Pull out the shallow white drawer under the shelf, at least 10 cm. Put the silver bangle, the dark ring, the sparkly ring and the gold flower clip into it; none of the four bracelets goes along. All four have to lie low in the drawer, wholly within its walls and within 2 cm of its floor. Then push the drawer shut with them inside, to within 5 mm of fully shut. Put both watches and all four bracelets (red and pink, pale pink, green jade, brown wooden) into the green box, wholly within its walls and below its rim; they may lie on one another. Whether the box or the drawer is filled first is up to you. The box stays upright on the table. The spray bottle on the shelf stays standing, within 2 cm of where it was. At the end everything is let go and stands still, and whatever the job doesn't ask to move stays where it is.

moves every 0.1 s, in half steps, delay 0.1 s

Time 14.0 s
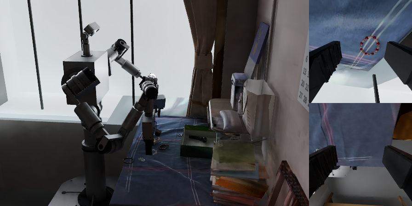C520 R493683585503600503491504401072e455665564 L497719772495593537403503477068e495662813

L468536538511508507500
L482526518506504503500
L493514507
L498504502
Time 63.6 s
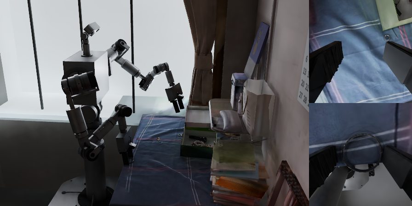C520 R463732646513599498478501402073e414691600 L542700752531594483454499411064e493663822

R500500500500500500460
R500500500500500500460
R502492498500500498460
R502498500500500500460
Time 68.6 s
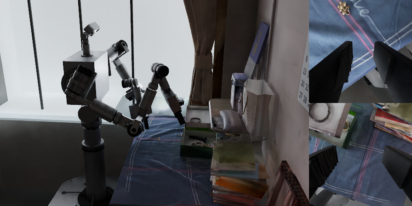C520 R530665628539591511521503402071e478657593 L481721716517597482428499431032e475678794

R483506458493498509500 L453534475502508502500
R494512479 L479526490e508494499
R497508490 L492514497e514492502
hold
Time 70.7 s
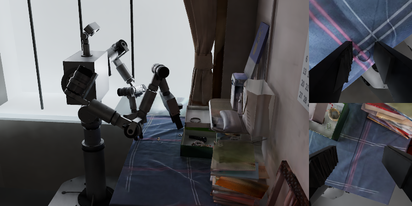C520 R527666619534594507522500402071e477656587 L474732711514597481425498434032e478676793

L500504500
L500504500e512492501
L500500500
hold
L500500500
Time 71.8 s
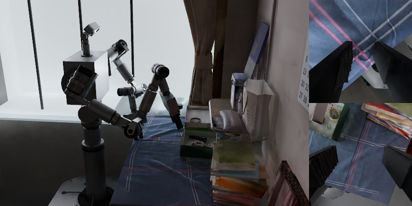C520 R527666619534594507522500402071e477656587 L474732711515597481425498434025e479675793

L500502500500500500483
L500500500500500500483
L500500500500500500483
hold
L500484500
L500468500
L505434493496500498490
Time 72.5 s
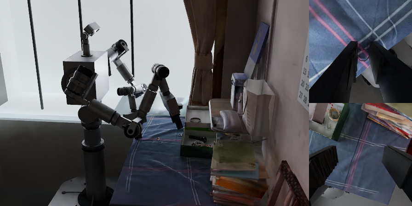C520 R527666619534594507522500402071e477656587 L474731712515597482425499434018e480675792

L513402486493498495490
L530386476491498491490
L545382469487500489490
L562388463484498486490
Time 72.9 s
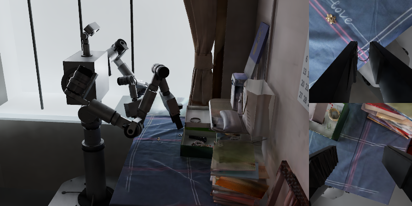C520 R527666619534594507522500402071e477656587 L479710709520595477426499433018e485670786

L574394461484498484490
L586402460482498484490
L594410459482498484490
L602420462484496486490e545446503
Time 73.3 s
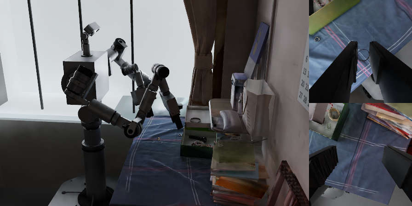C520 R527666619534594507522500402071e477656587 L495688701530589466426499433018e493660782

L610426461484496486490e541448507
L615438465486496483490
L617446464486496485490
L621460466486498485490
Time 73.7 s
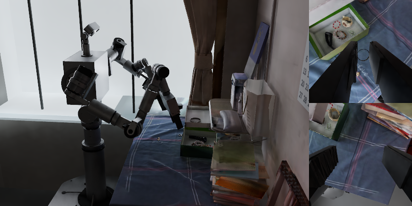C520 R527666619534594507522500402071e477656587 L519674692541581457428499431018e501651783

L625470466486498485490
L623490466488496487490
L623508466489496489490
L593530471491498493490
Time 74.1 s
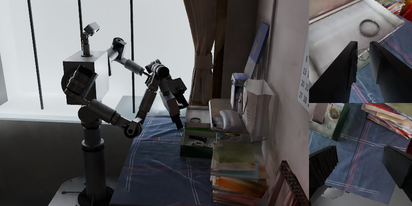C520 R527666619534594507522500402071e477656587 L546669683549571449429499430018e504647785

L568550482495498494490
L539542487
L515532494e489516491
L504516498e491512493
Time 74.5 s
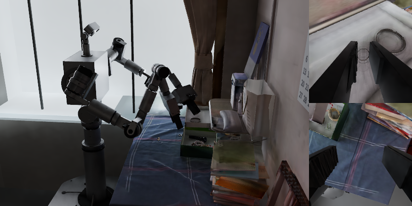C520 R527666619534594507522500402071e477656587 L559676679553567447430500429018e503648785

L498504496
hold
hold
hold
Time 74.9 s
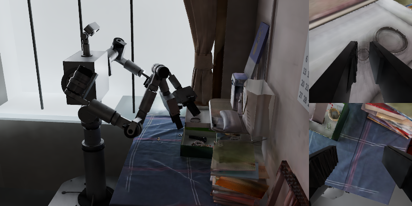C520 R527666619534594507522500402071e477656587 L559678679552567447429500429018e502649784

hold
L500500500500500500514
L500500500500500500513
L494486505500500502507
L487470510
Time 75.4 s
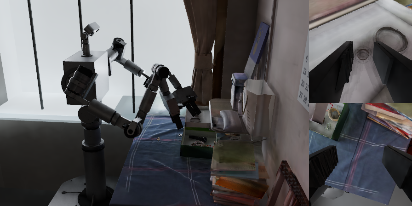C520 R527666619534594508522500402071e477656587 L559678679552567448429500429031e502649784

L461456531502496502500
L437444549502492504500
L419468564505490509500
L413494581508488513500
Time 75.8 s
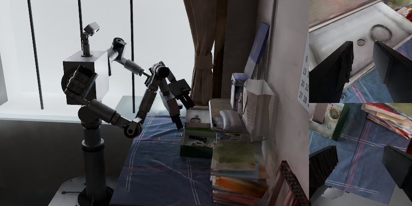C520 R527666619534594508522500402071e477656587 L549669688552570452433499426031e503649787

L423532583510486517500
L433564586512482521500
L457590579512482521500
L478608575512484521500
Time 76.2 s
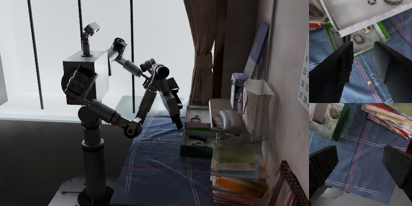C520 R527666619534594508522500402071e477656587 L534677706547580464443497418031e501655792

L499618564514486520500
L510624555514486518500e463544528
L523624546512488517500e466540522
L529628539510490517500
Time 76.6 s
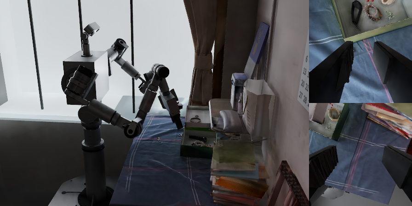C520 R527666619534594508522500402071e477656587 L534703719538590477452498412031e495663800

L529606529507492511500
L528586517505494507500
L518562514505496506500
L507536505
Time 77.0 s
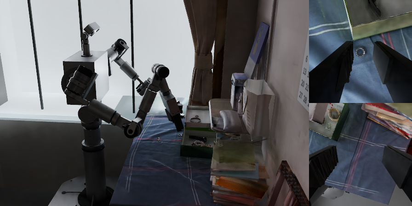C520 R527666619534594508522500402071e477656587 L541724724532593484458499409031e491667801

L502516502
hold
hold
hold
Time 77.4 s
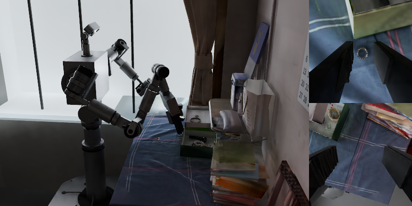C520 R527666619534594508522500402071e477656587 L542727724532593484458499409031e490668801

L500504500
L500508500
L500512500500498498500
L500516500
L500514502
L500512502
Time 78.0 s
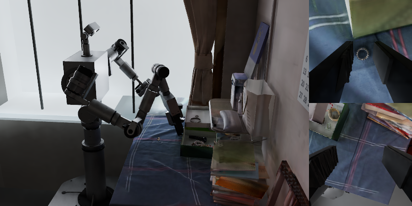C520 R527666619534594508522500402071e477656587 L542730724533593484458499409031e490668801

L500508500
L500506500
L500504500
L498504500
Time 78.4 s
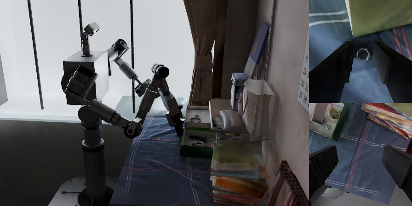C520 R527666619534594508522500402071e477656587 L542731724533593484458499409031e489669801

L500504500
L500504500
L500504500
L500504500
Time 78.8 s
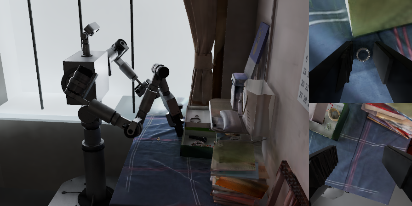C520 R527666619534594508522500402071e477656587 L542732724533593484459499409031e489669801

L500500500
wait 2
L498498502
L496496502
hold
L500500500500500500469
L500502500500500500469
L500502500500500500480
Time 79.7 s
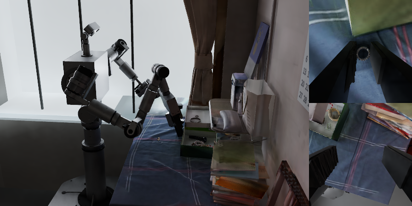C520 R527666619534594508522500402071e477656587 L542732724533593484458499409021e489669801

L500500500500500500480
L500500500500500500480
hold
L498486498
L498470498
L489436489493500495490
L478406482489498491490
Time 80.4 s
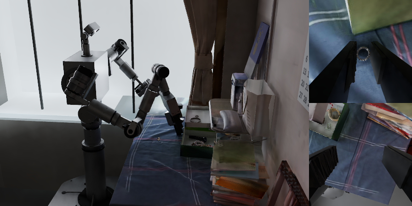C520 R527666619534594508522500402071e477656587 L540728724533593484458499409021e489669802

L471390473485498490490
L470380467481500488490
L478378462479500488490
L485374457479498488490
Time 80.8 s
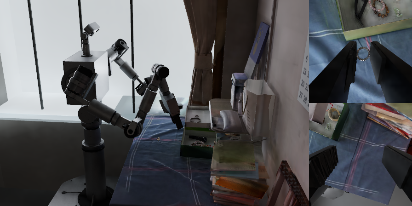C520 R527666619534594508522500402071e477656587 L534704719540588474459492409021e491667801

L500378452479498488490
L514380444477498491490e516478450
L535396440479498494490e522466445
L553410432484498498490
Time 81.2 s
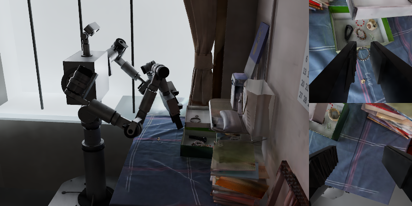C520 R527666619534594508522500402071e477656587 L535681710547580462460481410021e494663794

L561450439490498501490
L570480442494498503490
L557518457500498504490
L544542467502500504490
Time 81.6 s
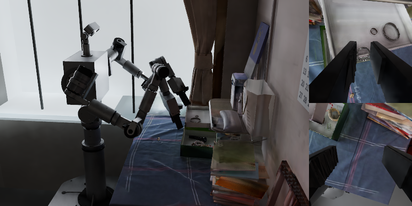C520 R527666619534594508522500402071e477656587 L549670695547577456461473412021e500654784

L524540481
L511530493
L504516498e505498509
L500504502e507494509
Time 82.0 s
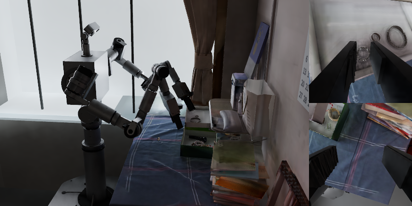C520 R527666619534594508522500402071e477656587 L554676691545578456462473412021e500653782

hold
hold
hold
L500500500500498500514
L500500500500498500513
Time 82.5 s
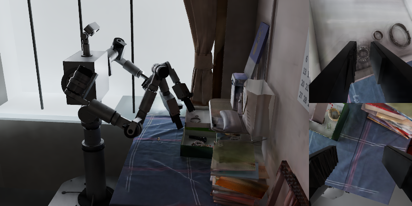C520 R527666619534594508522500402071e477656587 L554677691545578457462473411022e500653783

L496486500500500500508
L493474505
L472460515500504496500
L450450522499506492500e508496521
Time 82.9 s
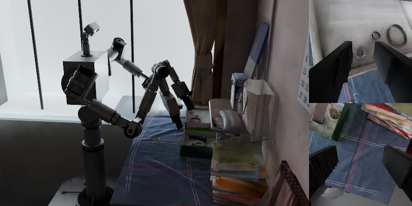C520 R527666619534594508522500402071e477656587 L552673692546578457461474411033e501652783

L431476526501508490507
L419506531505510489507
L413546530509510491500
L407574529511512491500
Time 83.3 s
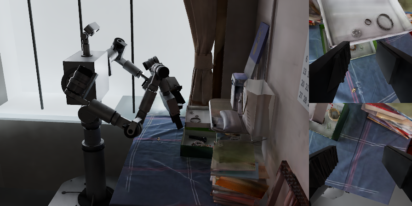C520 R527666619534594508522500402071e477656587 L539669698548575455455477413040e500655788

L415596528513512492500
L424606525514512496500
L432610522514510498500
L440616521514508500500e443552531
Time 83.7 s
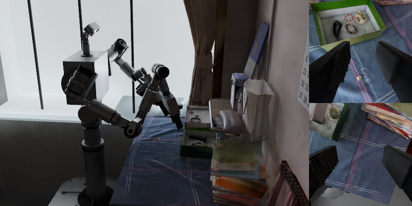C520 R527666619534594508522500402071e477656587 L520690704549576458446489416040e490667796

L448618520514508500500e443548529
L452616520514508502500
L464600518512506503500
L477580513508502501500
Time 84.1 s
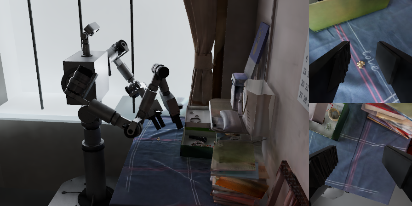C520 R527666619534594508522500402071e477656587 L509714707546580463441497419040e480676802

L487556508
L493534505
L498516502
L500504500
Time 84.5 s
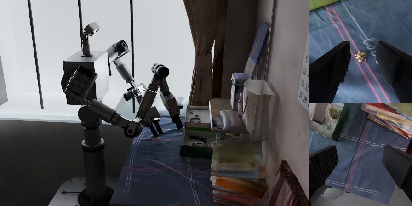C520 R527666619534594508522500402071e477656587 L506724708546582465440499420040e477678804

hold
hold
L500504502500502502500
L500508504
L501512506
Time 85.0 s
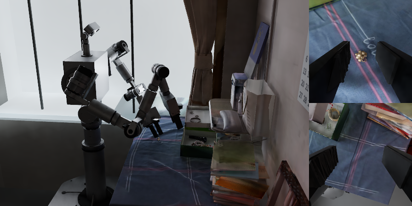C520 R527666619534594508522500402071e477656587 L506725709545582465440499420040e477678805

L500516504
L500518502
L500518500
L500514500
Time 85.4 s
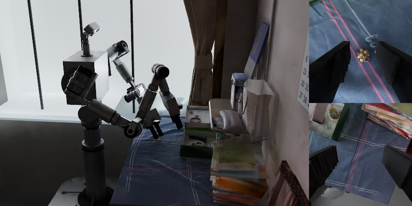C520 R527666619534594508522500402071e477656587 L507728709545582465440499420040e476678806

L500510500
L500508502
L500506502
L500504500
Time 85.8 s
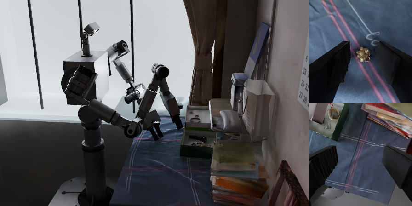C520 R527666619534594508522500402071e477656587 L507730709545582465440499420040e475678807

L500504500
L500502500500500500460
L500502500500500500460
L500500500500500500479
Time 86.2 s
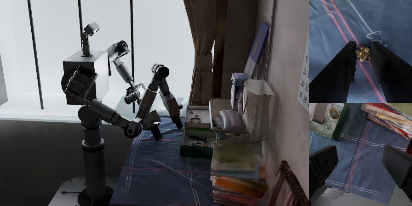C520 R527666619534594508522500402071e477656587 L507731709545582465440499420021e475678807

L500500500500500500479
L498500500500500500479
hold
L500486500
L500470498
L500436496
L503406494
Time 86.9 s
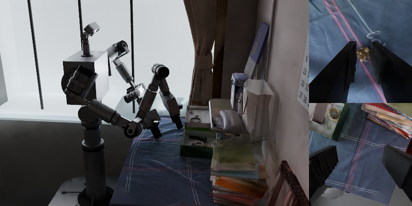C520 R527666619534594508522500402071e477656587 L506727710545583466440499420021e477678806

L510386483496504496490
L520374480495504494490
L535376476495502494490e536470448
L549380470493504493490e540464449
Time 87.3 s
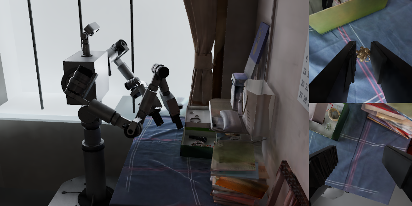C520 R527666619534594508522500402071e477656587 L510703707546581464439500421021e484672798

L563390469493504495490
L577396469493502495490
L591406467493502493490
L599418466495504493490
